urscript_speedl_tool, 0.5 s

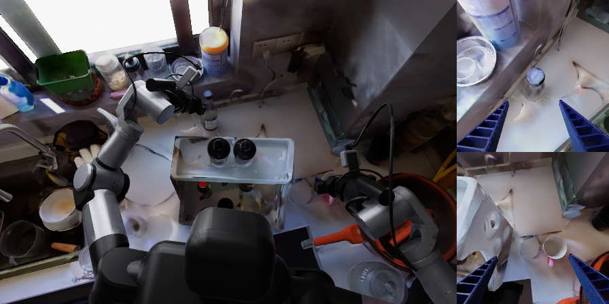R 332 900 285, -10 79 60, 99 1 14, 103. L -92 950 580, 41 74 53, 79 -1 -61, 75. Camera 1215, 1 93 37, 100 -2 0

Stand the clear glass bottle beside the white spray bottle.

speedl(in_tool([0.000, 0.000, 0.000, 0.00, 0.00, 0.00]), a=5) # right
rq_move(0) # right
speedl(in_tool([0.001, 0.002, 0.080, 0.00, 0.00, 0.00]), a=5) # left
rq_move(71) # left
